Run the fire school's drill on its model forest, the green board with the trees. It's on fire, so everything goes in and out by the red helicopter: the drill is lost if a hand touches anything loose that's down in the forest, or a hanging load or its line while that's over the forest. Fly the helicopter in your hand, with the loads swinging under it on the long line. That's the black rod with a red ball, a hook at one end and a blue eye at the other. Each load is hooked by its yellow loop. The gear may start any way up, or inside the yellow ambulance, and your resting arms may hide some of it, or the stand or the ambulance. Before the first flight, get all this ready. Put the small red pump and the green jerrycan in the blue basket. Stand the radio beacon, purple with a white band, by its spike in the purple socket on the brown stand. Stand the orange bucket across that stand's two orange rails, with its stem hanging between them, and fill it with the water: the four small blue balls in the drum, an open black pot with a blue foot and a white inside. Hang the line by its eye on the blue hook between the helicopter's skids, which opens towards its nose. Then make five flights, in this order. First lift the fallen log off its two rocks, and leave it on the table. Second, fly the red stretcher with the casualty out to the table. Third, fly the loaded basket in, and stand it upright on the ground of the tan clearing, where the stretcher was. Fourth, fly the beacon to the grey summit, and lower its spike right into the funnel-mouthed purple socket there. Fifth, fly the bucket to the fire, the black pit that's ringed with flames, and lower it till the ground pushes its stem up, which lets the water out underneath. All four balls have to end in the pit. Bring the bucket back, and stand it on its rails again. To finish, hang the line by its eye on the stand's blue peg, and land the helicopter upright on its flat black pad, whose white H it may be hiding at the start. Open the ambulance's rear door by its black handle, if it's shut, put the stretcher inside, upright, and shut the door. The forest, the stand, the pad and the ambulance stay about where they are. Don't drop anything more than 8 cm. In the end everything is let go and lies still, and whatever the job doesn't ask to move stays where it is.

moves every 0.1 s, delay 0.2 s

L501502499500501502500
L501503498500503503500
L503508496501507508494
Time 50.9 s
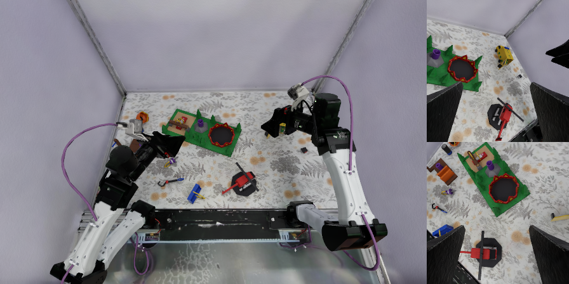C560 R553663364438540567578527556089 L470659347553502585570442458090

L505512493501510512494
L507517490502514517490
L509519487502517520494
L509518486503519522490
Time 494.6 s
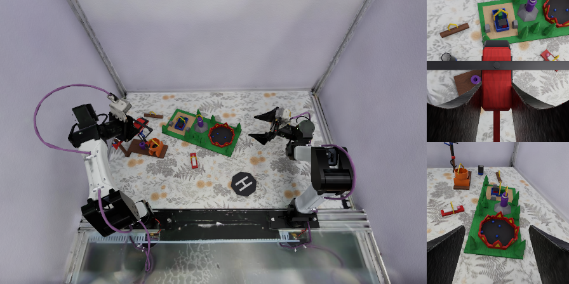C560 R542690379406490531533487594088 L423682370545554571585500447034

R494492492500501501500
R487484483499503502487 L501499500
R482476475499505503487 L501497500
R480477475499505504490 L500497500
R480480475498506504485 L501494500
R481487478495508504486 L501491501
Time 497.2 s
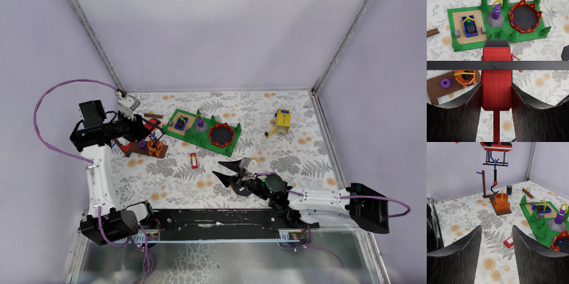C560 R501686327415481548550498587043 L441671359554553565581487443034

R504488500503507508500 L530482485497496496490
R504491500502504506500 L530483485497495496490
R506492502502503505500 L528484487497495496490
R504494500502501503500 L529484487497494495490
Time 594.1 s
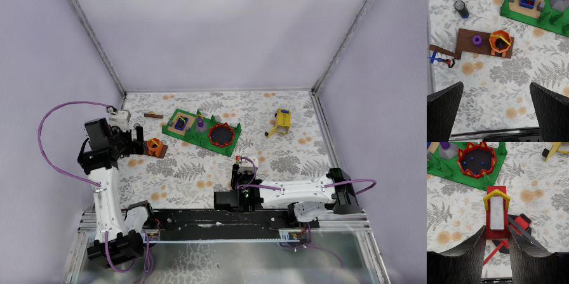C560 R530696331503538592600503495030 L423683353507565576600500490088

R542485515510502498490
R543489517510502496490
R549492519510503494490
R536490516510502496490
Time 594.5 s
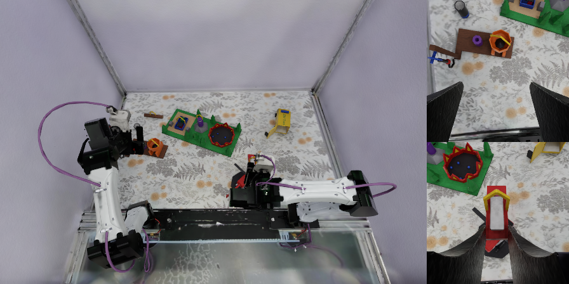C560 R543696333506538592600504492030 L423683353507565576600500490088

R531492520510501497490
R529498525510501496490
R535504531509503495490
R523497523508501497490
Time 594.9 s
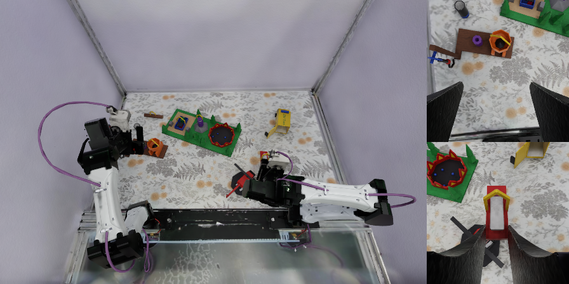C560 R555698338510536593599503488030 L423683353507565576600500490088

R514498525507499497490
R510504529506498496490
R517514534505500496490
R514505529506500499490
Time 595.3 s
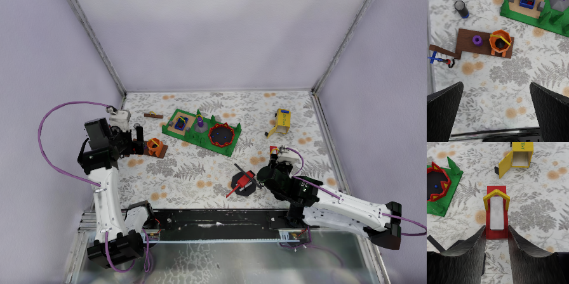C560 R564701345514533593599503485030 L423683353507565576600500490088

R507500530508497500490
R506500533509496501490
R513506537509498501490
R511501531509499501490
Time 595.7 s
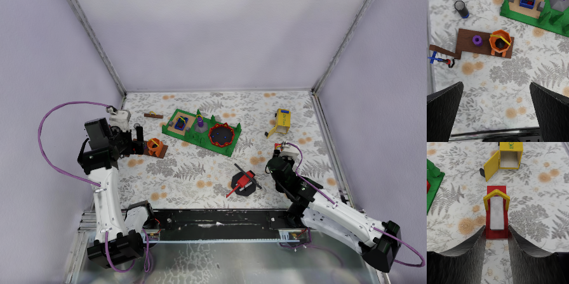C560 R571707353517533593598500482030 L423683353507565576600500490088

R507500533509497501490
R507499535510497501490
R513503539511499501490
R512498531511500501490
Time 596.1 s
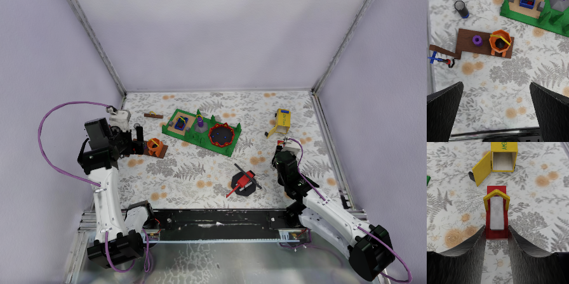C560 R577714361520534592598499480030 L423683353507565576600500490088

R507498530513498501490
R506498531515498502490
R508494529516500502490
R507499526514500501490
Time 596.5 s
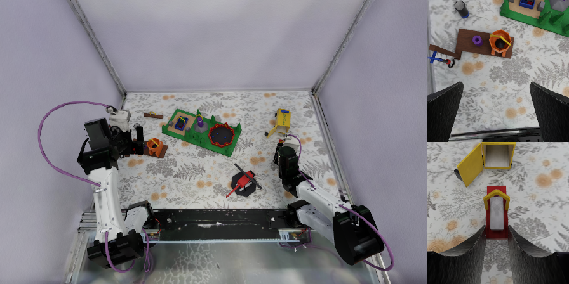C560 R581722368521536591598497479030 L423683353507565576600500490088

R502498523514499500490
R500486521517499501490
R502485522516500501490
R503483522516501501490
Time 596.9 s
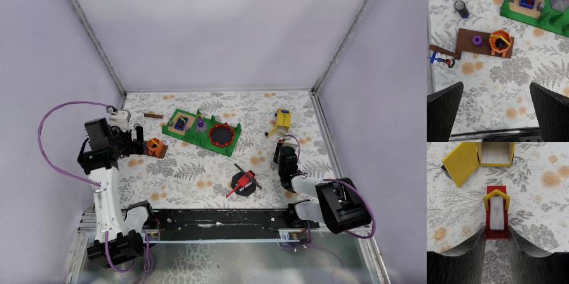C560 R583733372521539590598496479030 L423683353507565576600500490088

R504484523515501501490
R503483518513501500490
R502478519514501500490
R502474520515501500490
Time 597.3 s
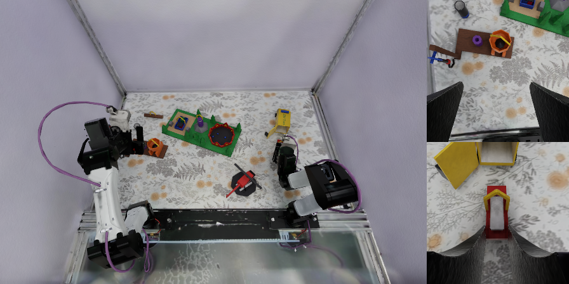C560 R584737374520538590598497479030 L423683353507565576600500490089

R503478520513501500490
R503480520512502500490
R502477521513502500490
R502475523514501500490
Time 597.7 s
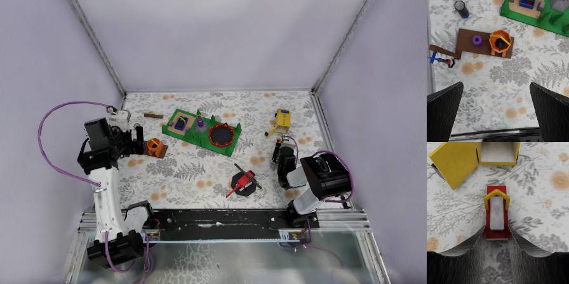C560 R585739375520537591598498479030 L423683353507565576600500490089

R502476522513501500490
R503475520513501499490
R502474517512501499490
R501474515511501499490
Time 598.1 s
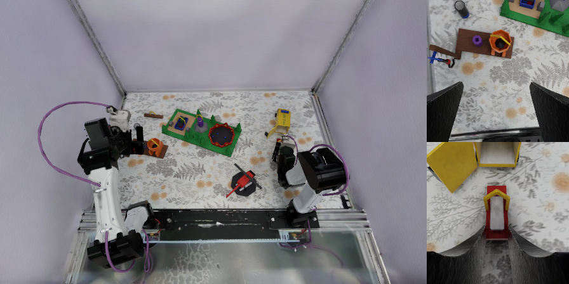C560 R585740378520536591598499479030 L423683353507565576600500490089

R502474514511502499490
R502474514511502499490
R502474514511502499490
R502474514511502499490
R502474514511502499490
R502475513510502500490
R502479510509502500490
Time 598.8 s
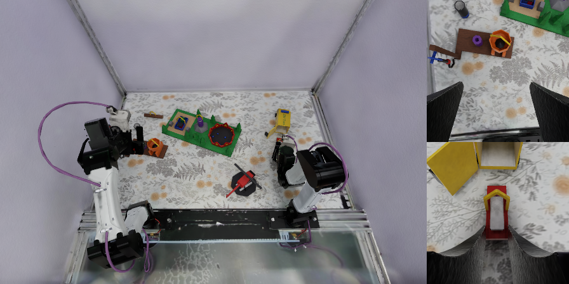C560 R584739379519534592598499480030 L423683353507565576600500490089

R502485506507502500490
R502490504505502500490
R502492502503502500490
R502495501
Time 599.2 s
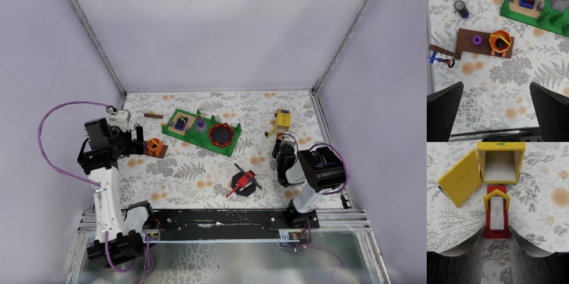C560 R584735381519529594598500480030 L423683353507565576600500490089

R502495501
R502495501
R502495501
R502495501
R502495501
R502496501
R501498500
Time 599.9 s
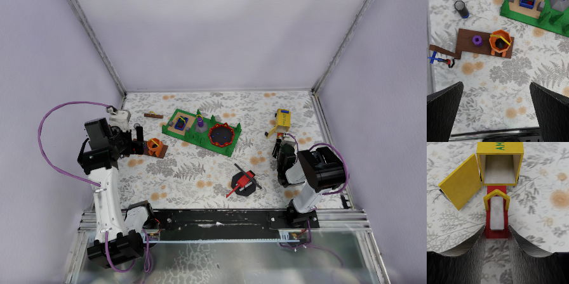C560 R585734382520527594598500479030 L423683353507565576600500490089

hold
hold
hold
hold
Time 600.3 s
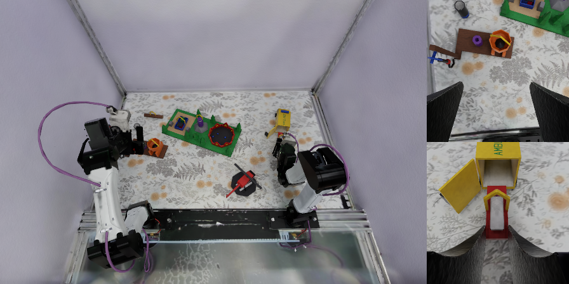C560 R585733382521526594598500478030 L423683353507565576600500490089

R500502502
R501502504
R502503508
R503506509
R503509507
R502511506497500499490
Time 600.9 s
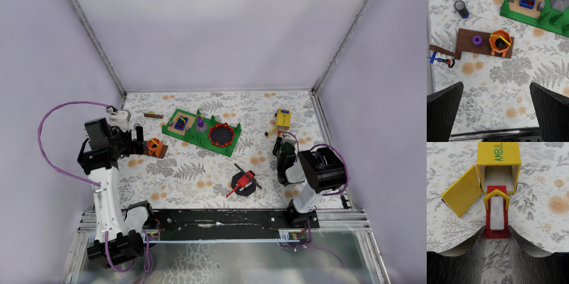C560 R585731384522524594597501477030 L423683353507565576600500490089

R501509507
R502507508
R503508508
R503509506
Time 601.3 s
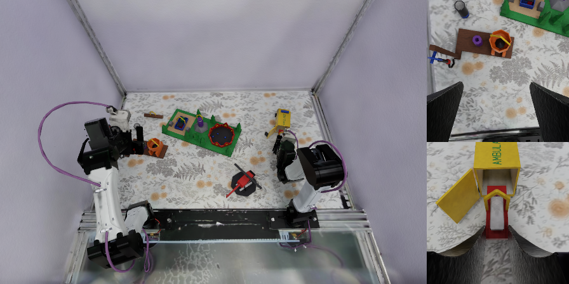C560 R586733386523525594597500476030 L423683353507565576600500490089

R501509504
R499508502
R498507501
R498506501
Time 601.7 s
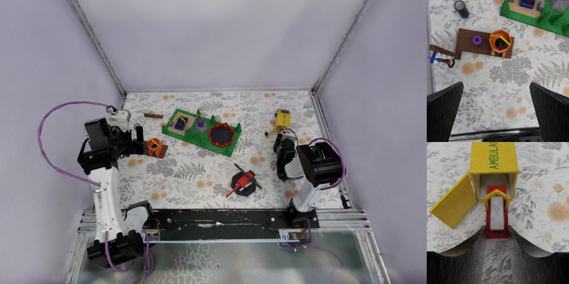C560 R587733388524525594597500475030 L423683353507565576600500490089

R498506501
R498506500
R498506500
R498506500
R498506500
R498506500
R498506500
R499506500
R499504500
hold
R499499501
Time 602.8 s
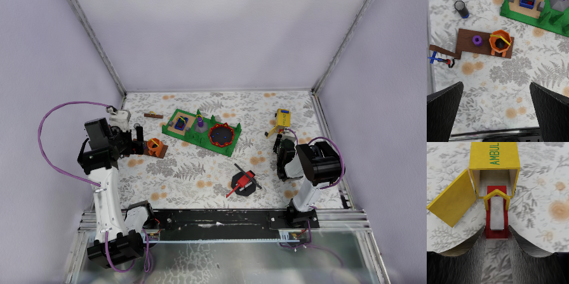C560 R587735388523527593597499476030 L423683353507565576600500490089

hold
hold
R500498501
R500498501
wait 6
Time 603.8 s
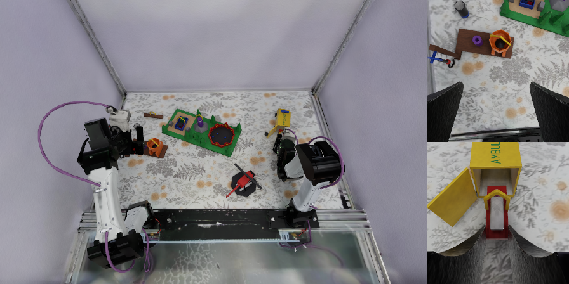C560 R587735388523527594597499477030 L423683353507565576600500490089

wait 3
R500501502
R501502504
R502503508
R502503511
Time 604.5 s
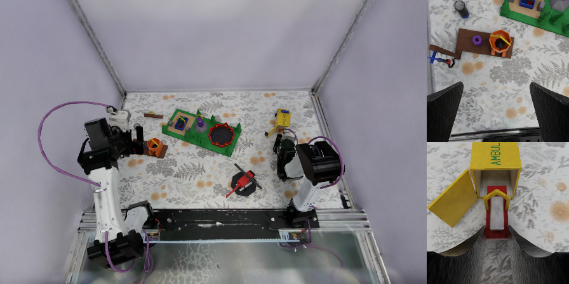C560 R587735388523527594597500477030 L423683353507565576600500490089

R501501509
R501501509500498500490
R501500508
R501502509
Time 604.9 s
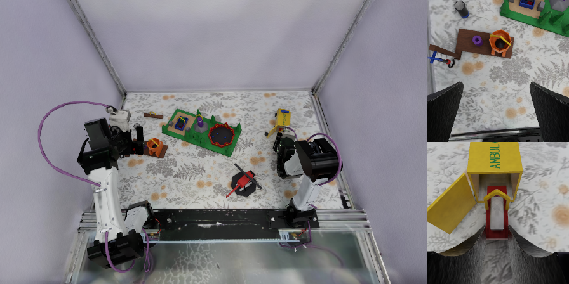C560 R588736391523527594597500477030 L423683353507565576600500490089

R500503508
R499503507
R500502504
R500500503
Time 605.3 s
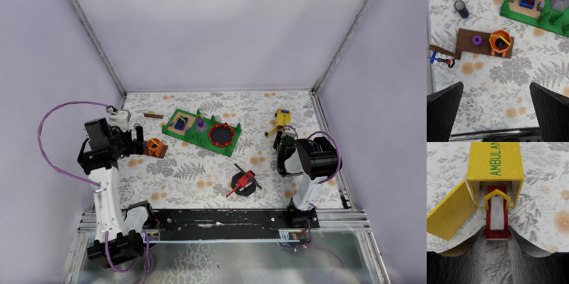C560 R588736393522527594597500477030 L423683353507565576600500490089

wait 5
R500502499
R500503499
R500503499
R500503499
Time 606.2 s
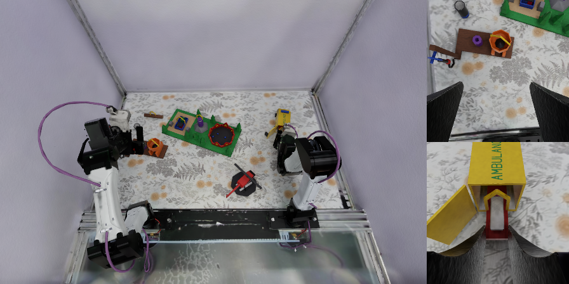C560 R588736395521526594598500478030 L423683353507565576600500490089

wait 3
R501501502
R501501504
R502502506500499500490
R502503507
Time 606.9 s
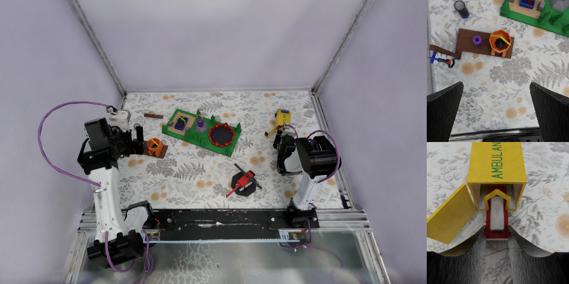C560 R588736395521526594598500478030 L423683353507565576600500490089

R502504506
R502501507
R501501506
R501501504
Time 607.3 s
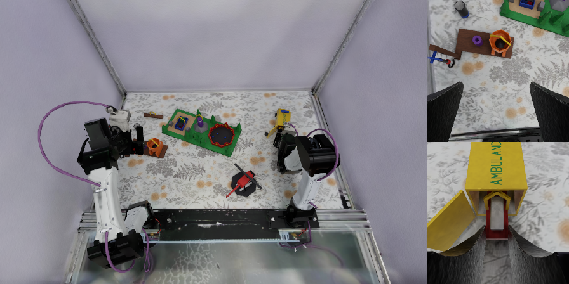C560 R589737397521526594598500479030 L423683353507565576600500490089

R500502501
R500503499
R500504499
R500504499
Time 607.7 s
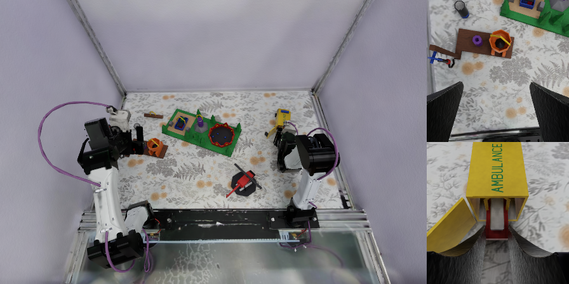C560 R589736399521525595598500479030 L423683353507565576600500490089

R500503499
R500502499
R501502499
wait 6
R500501502501500500490
R501501505
R503501511
R503501514502500500490
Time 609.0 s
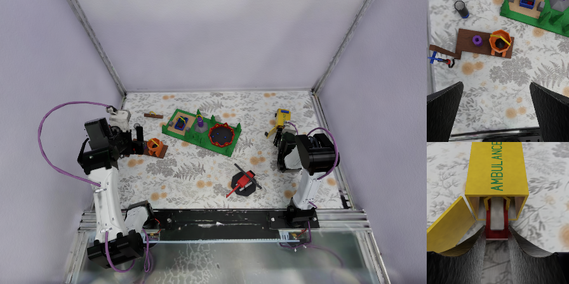C560 R589737399520526594598500479030 L423683353507565576600500490089

R503501511
R501501509
R501501508
R501501509
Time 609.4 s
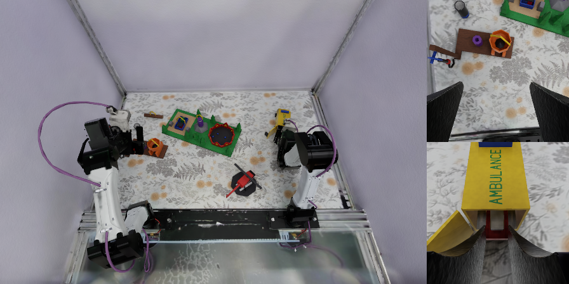C560 R590737403521525595598500478030 L423683353507565576600500490089

R501501508501500500490
R501501508
R501501508
R501501506
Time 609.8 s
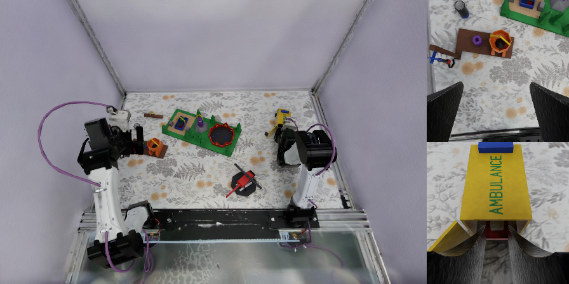C560 R591737405521524595598500479030 L423683353507565576600500490089

R501501503
hold
hold
hold
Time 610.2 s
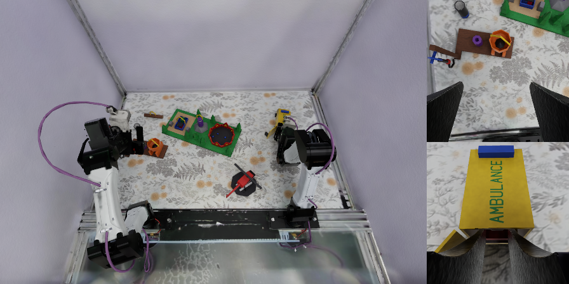C560 R591737407521523595598500479030 L423683353507565576600500490089

R500501500500500499514
R500501500500500500507
R500501500501500500507
hold
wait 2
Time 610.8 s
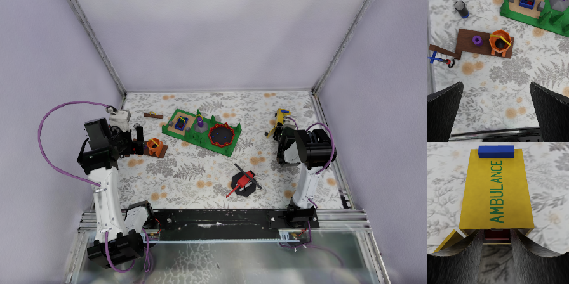C560 R591737407521523595598500479037 L423683353507565576600500490089

hold
hold
hold
hold
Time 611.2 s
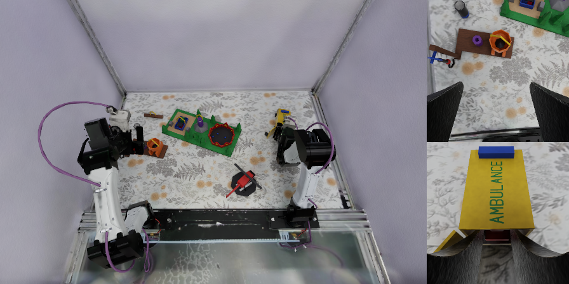C560 R591737407521522595598500479037 L423683353507565576600500490089

hold
R499501497
R499501495
R497500489
R496499483
R494496475
R492492470498501500500
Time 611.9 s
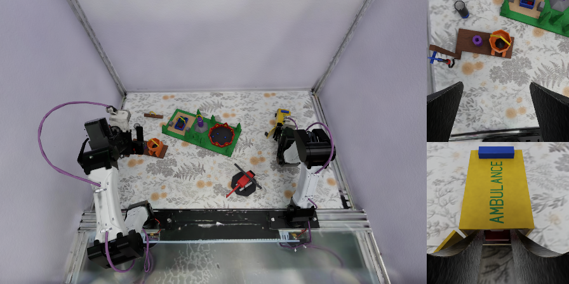C560 R591737407521522595598500479037 L423683353507565576600500490089

R493477470495503501489
R492463475494506502489
R490446484492510504477
R489445488488514505484
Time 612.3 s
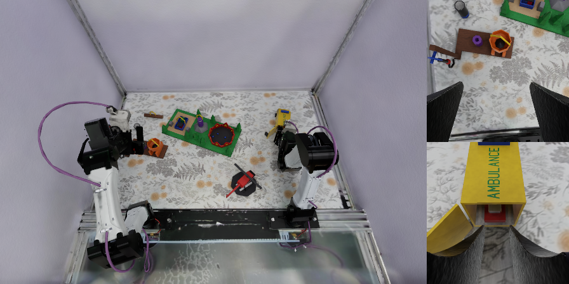C560 R590732400521524595598500478028 L423683353507565576600500490089

R481464495482516506484
R475483498479517506494
R478506492477515504500
R480522489478515503496
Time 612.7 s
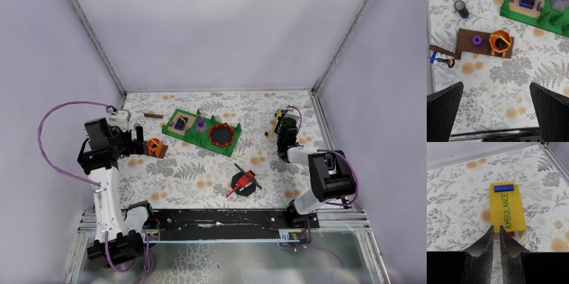C560 R582709404528526593595506470003 L423683353507565576600500490089

R483525490481514501500
R483521494485513501500
R483513495489511501500
R491505494494509500500
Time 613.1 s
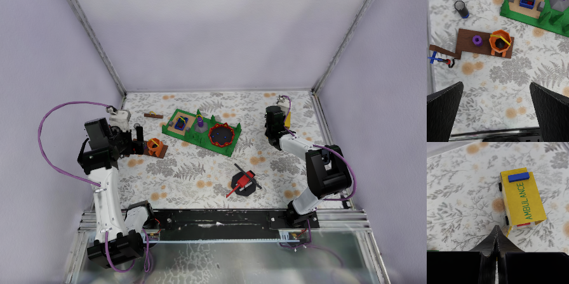C560 R574714405534543584592503461000 L423683353507565576600500490089

R495504494496508500500
R497506494497507499500
R495506497497507499500
R494505498498506499500
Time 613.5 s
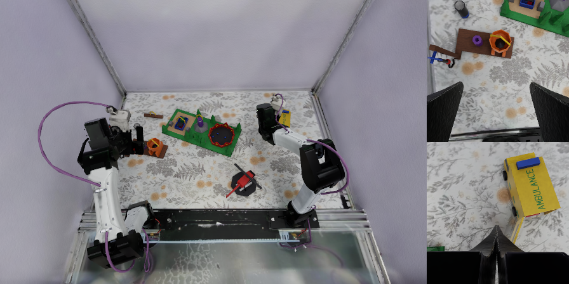C560 R571717405537548580590502457000 L423683353507565576600500490089

R494503498498505499500
R497503497499505499500
R499503496500504498500
R500502496500504498500
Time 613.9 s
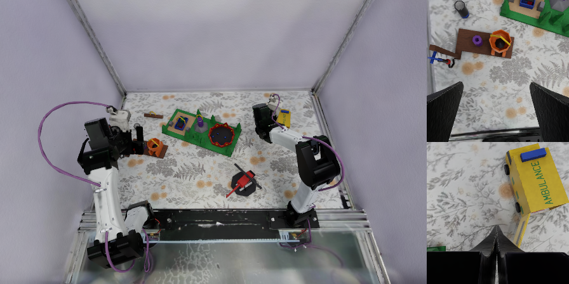C560 R569720405538550577589502455000 L423683353507565576600500490089

R501500496500503498500
R501498496501503498500
R501497496501503498500
R501497496501503498500
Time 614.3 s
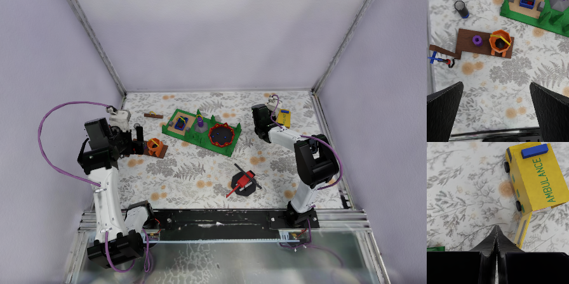C560 R569721405539551577589501454000 L423683353507565576600500490089

R500497496501503498500
R501497496501503498500
R500497496501503498500
R500497496501503498500
R500497496501503498500
R500498496501503498500
R500497496501503498500
R501498496500503499500
R502498497
R502498497
R502499497
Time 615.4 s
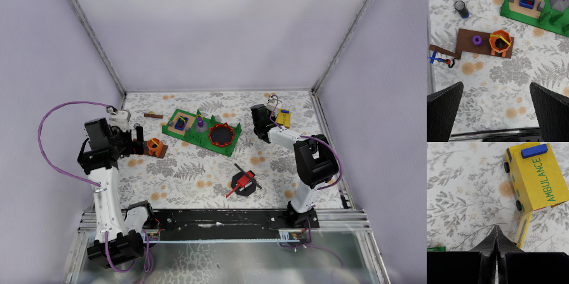C560 R568721405540550577588501453000 L423683353507565576600500490089

R502498497
R502498497
R502498497
R502498497
R502498497
R501498498
